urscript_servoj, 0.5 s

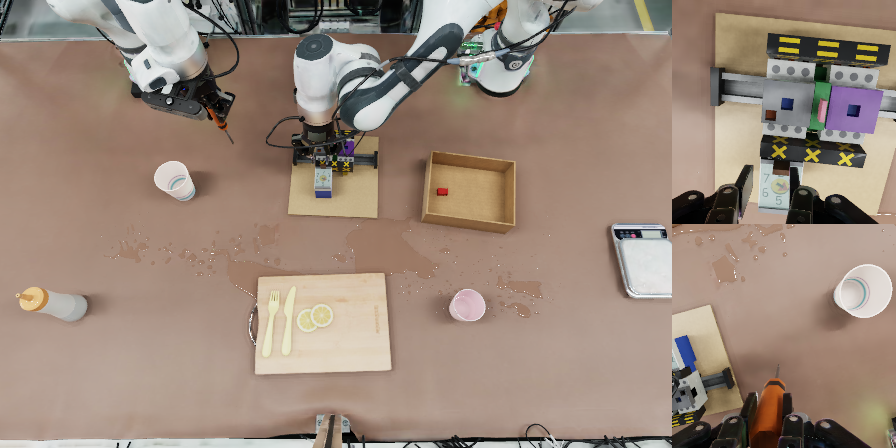R joints 37 -21 1 -141 4 120 54, 320 -249 288, -4 4 -100, -28 -96 -2, 22. L joints -26 33 -38 -108 36 135 95, 341 -22 118, 13 -3 -99, -3 100 -3, 30. Camera 860 27 1056, -34 -1 -94, 0 100 -1
servoj([0.6445, -0.3669, 0.0252, -2.4570, 0.0736, 2.0933, 0.9347]) # right
rq_move(189) # right
servoj([-0.4564, 0.5688, -0.6608, -1.8893, 0.6343, 2.3535, 1.6496]) # left
rq_move(166) # left

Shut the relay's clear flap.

rq_move(254) # right
servoj([-0.4313, 0.5172, -0.6883, -1.9141, 0.5974, 2.3259, 1.6843]) # left
